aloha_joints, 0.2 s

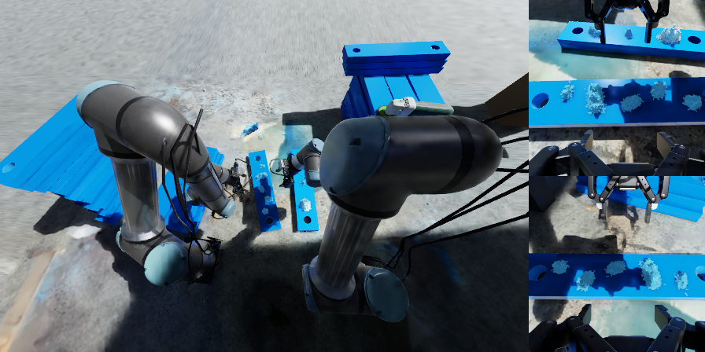R joints 95 -57 124 -151 -61 77, 431 -3 112, -14 48 -87, 96 28 0, 87. L joints 67 -51 147 -206 -112 -131, 389 177 105, 14 -47 -87, -97 -25 -3, 88. Camera 73 -3 940, 41 9 -91, 11 -99 -5
[1.171, -0.895, 2.559, -3.587, -1.957, -2.281, 1.00, 1.655, -0.988, 2.169, -2.638, -1.059, 1.345, 0.99]

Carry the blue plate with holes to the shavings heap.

[1.165, -0.869, 2.570, -3.619, -1.966, -2.323, 1.00, 1.655, -0.988, 2.169, -2.638, -1.059, 1.345, 0.99]
